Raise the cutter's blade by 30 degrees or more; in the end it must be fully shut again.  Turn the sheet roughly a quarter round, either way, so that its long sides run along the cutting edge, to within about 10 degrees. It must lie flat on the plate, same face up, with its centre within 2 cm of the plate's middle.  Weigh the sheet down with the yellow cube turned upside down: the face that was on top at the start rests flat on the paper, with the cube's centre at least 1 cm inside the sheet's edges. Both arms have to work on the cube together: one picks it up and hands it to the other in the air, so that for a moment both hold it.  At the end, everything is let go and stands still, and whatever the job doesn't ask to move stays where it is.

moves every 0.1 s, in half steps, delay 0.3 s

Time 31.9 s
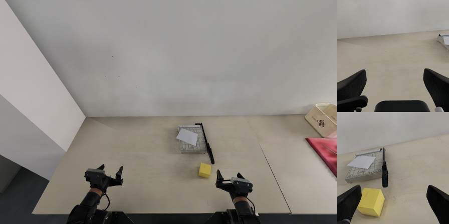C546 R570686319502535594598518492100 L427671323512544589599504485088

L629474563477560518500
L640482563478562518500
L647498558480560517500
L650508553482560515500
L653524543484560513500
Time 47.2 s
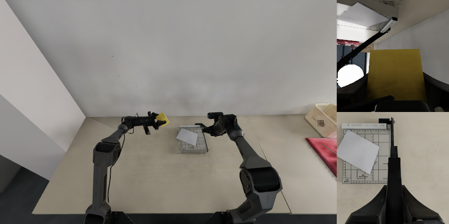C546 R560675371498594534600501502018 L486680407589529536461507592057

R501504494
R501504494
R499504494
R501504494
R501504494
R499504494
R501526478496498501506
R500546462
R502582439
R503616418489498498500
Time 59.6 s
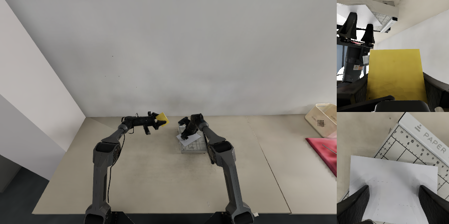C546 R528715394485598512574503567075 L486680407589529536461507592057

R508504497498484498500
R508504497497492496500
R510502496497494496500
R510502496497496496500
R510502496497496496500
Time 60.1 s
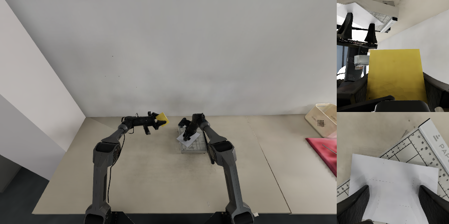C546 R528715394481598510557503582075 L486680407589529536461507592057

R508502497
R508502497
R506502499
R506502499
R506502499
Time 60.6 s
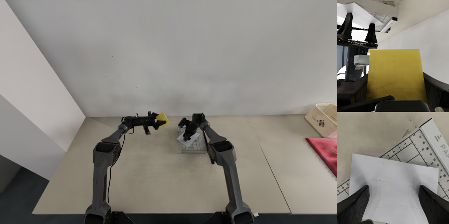C546 R528715394481598509555503583075 L486680407589529536461507592057

R506502499
R504502499
R504502499
R504502499
R504502499
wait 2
R501494504
R501486506
R499462508506500509500
R497440509513502518500
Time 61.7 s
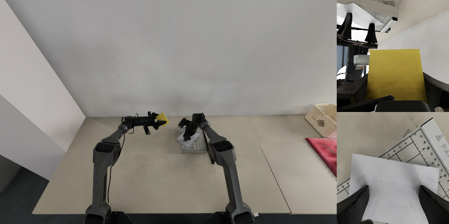C546 R528715394482598508555503584075 L486680407589529536461507592057

R495412507521502529500
R487386510530502538500
R477392522534502533500
R473408533532502523500
R473428533527502514500
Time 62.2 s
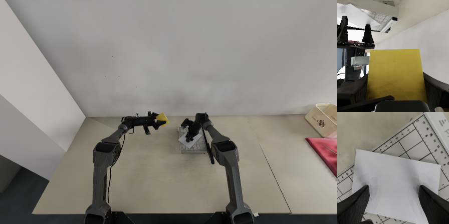C546 R532713390478597504554509583075 L486680407589529536461507592057

R474440530522502511500
R474440530522502511500
R474440530522502511500
R478448526520500509500
R485464519513500506500
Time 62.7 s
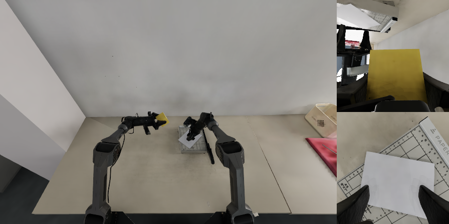C546 R531707390470595509554509583075 L486680407589529536461507592057

R489482510507500503500
R495492505
R496498501
hold
hold
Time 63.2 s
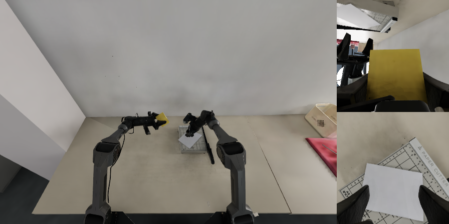C546 R529701394466592518555504583075 L486680407589529536461507592057

hold
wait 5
R502508498493512497500
R501514496489522496500
R505524493483540493500
R509532491478552489500
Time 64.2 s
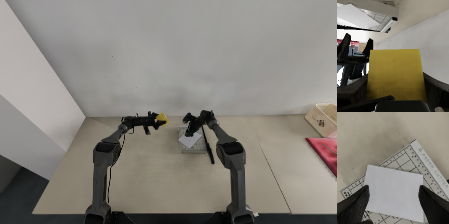C546 R528700394466592518555504583075 L486680407589529536461507592057

R511536492476560488500
R513538492477562485500
R513540492479564485500
R515538492481564485500
R515536494486566486500
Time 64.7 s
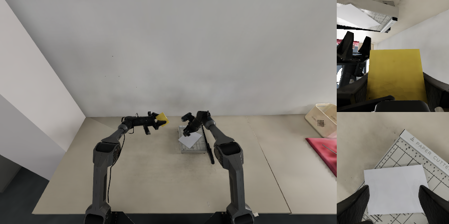C546 R528703393475595518578509561075 L486680407589529536461507592057

R515536496490566485500
R515544496494548487500
R514552496494528491500
R512552496497512492500
R510552496497504494500
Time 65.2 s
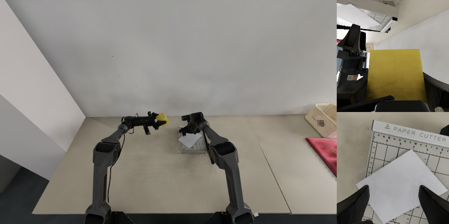C546 R529708393491598517598506520075 L486680407589529536461507592057

R510540496
R510528496
R510520496
R508518497
R507518495
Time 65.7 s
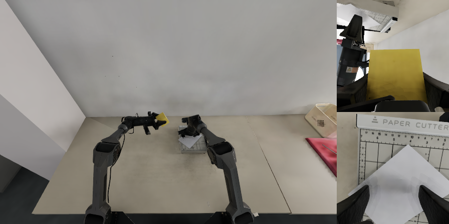C546 R529713392494598517599504512075 L486680407589529536461507592057

R507518495
R508516497
R506512497
R502506498
R502506498
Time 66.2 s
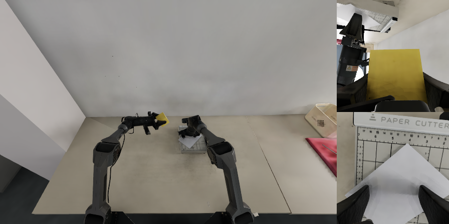C546 R530715392496599517599503512075 L486680407589529536461507592057

R502504500
R502504500
R502504498
R502504498
R502504500
R502504500
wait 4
R498502500498488500500
R494502501498474502500
R494502501498456502500
R494502501498444500500
R496502499498436500500
R500504498498434500500
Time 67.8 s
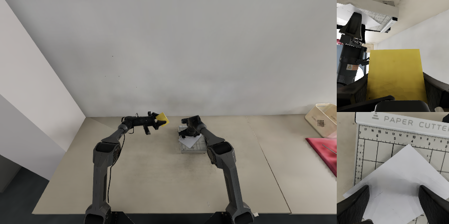C546 R530715393495598517598502520075 L486680407589529536461507592057

R503504495496434501500
R509504494496432501500
R513502492496432501500
R517504489496432499500
R519504489496444499500
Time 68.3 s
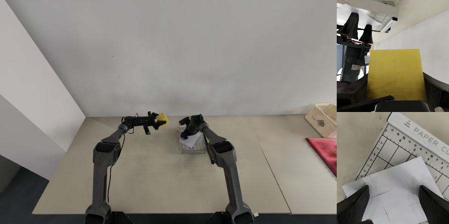C546 R529715395488598516584502555075 L486680407589529536461507592057

R517504489496454501500
R513504490494472501500
R511502492494484501500
R511502492494494499500
R509502493496496499500
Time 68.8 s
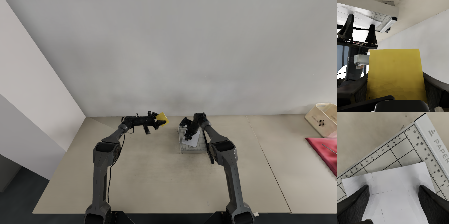C546 R530715395482598510555501584075 L486680407589529536461507592057

R509502493
R509502493
R509502493
R507502493
R505502495
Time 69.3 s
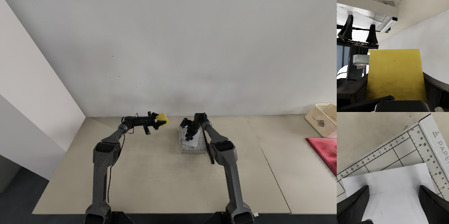C546 R531715395481598509549502587075 L486680407589529536461507592057

R503502495
R501502496
hold
hold
R496500499501490508500
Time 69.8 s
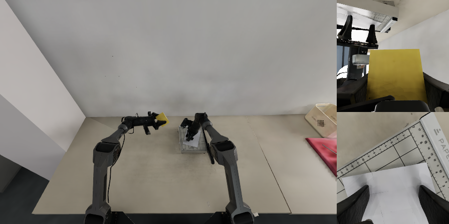C546 R532715394481598507548503587075 L486680407589529536461507592057

R489500498504480514500
R488500500510464523500
R484500501513454530500
R482500503513458530500
R481500505510464527500
R477500506507478519500
R476500504506488511500
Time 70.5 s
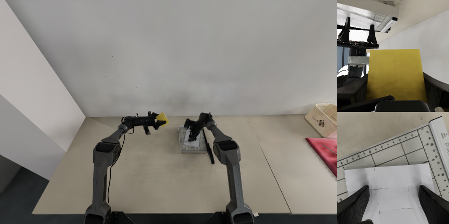C546 R533715393469595506531505595075 L486680407589529536461507592057

R475500506505494505500
R477500506503496504500
R477500506
R477500506
R479500505
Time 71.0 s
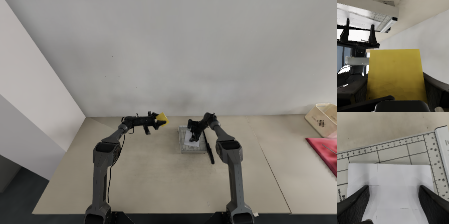C546 R534715393461592504520504598075 L486680407589529536461507592057

R481500505
R484502503
R490502502
R494502501
hold
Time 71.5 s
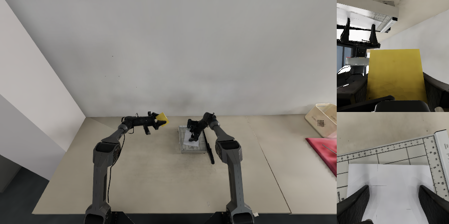C546 R533715394460591504519504598075 L486680407589529536461507592057

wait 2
R498492502
R497484507
R499462506500520500500
R505438505500538500500
R511414502502560500500
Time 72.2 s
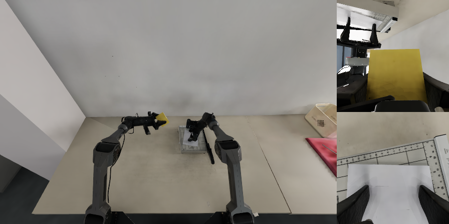C546 R531715394459591504518504598075 L486680407589529536461507592057

R517388503506576497500
R520400513510558498500
R521426517512534498500
R521450515512514498500
R522462513510508498500
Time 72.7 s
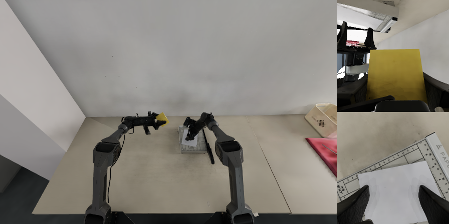C546 R528708392462592510546509589075 L486680407589529536461507592057

R521460515510506498500
R521458515512506498500
R519462515510504498500
R516474512508504499500
R511488506
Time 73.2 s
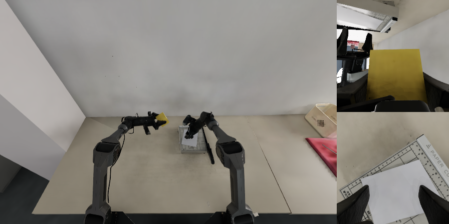C546 R528704392464592514553507585075 L486680407589529536461507592057

R505496503
hold
hold
hold
R500512498493508495500
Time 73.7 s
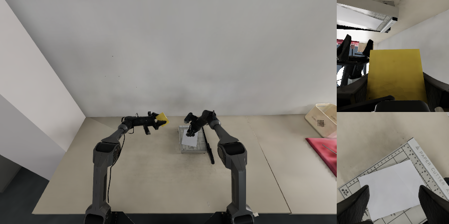C546 R530700394465592519554503584075 L486680407589529536461507592057

R498524498487516492500
R497538496479528485500
R497554492472536478500
R496562486472538476500
R498564486476538477500
R500558488483524484500
R499552492491512491500
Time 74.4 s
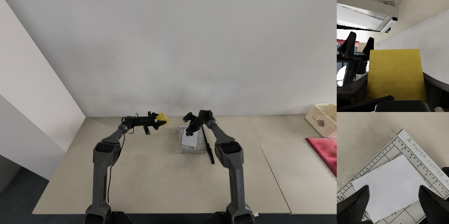C546 R532704395476596517569504573075 L486680407589529536461507592057

R499544494493502497500
R497540494
R495534495
R495526493
R495522493
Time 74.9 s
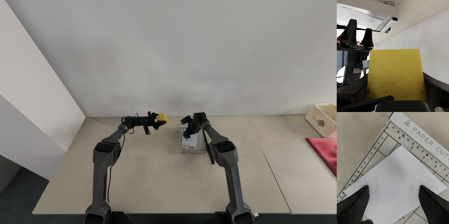C546 R532712394486598512578503562075 L486680407589529536461507592057

R495518493
R495518493
R495518493
R495516493
R497510494
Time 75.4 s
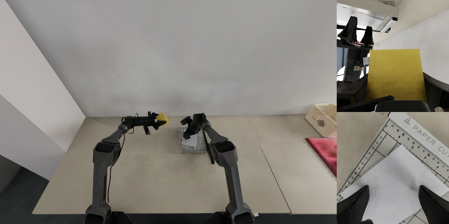C546 R532714394486598512578503562075 L486680407589529536461507592057

R499508496
R499506496
R499506496
R499506496
R500504498
R499504496
R499504496
R500504498
R500504498
R500504498
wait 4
R502502498500488500500
R504502497500474500500
R508502499502456502500
R510502498503444504500
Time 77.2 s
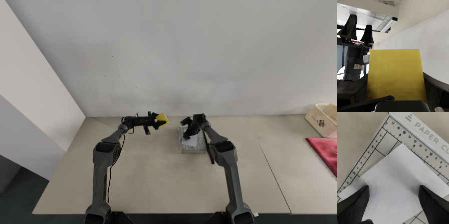C546 R532715394486598512578503563075 L486680407589529536461507592057

R512502498501448504500
R516502497500458502500
R516502497498476500500
R516502497498488500500
R516502497
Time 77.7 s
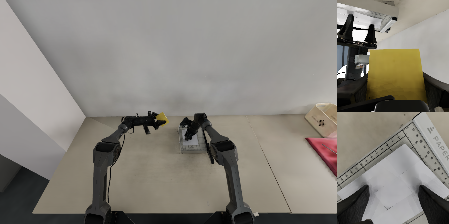C546 R531715394481598510555502584075 L486680407589529536461507592057

R516502497
R518502497
R518502497
R516502497
R512502498
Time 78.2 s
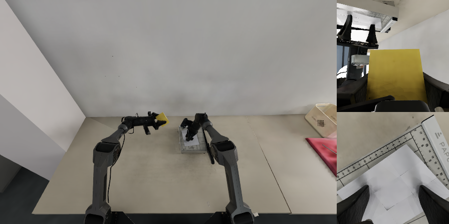C546 R531715394479597509547502588075 L486680407589529536461507592057

R510502498
R508502499
R506502501
R504502499
hold
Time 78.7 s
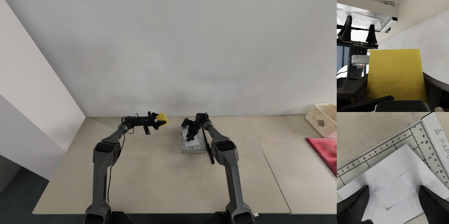C546 R532715394479597508547503588075 L486680407589529536461507592057

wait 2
R499492504
R497484509
R497462509503504508500
R497438509510510515500
R495412505518514525500
R489388506526516534500
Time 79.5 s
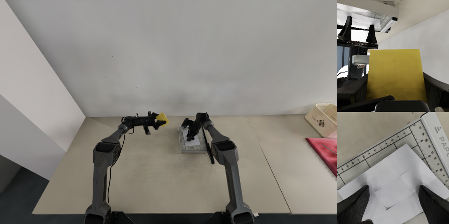C546 R533715394479598506547504588075 L486680407589529536461507592057

R476396516529512528500
R473418524525506518500
R473440524520500511500
R475452520517498507500
R477452520517498507500
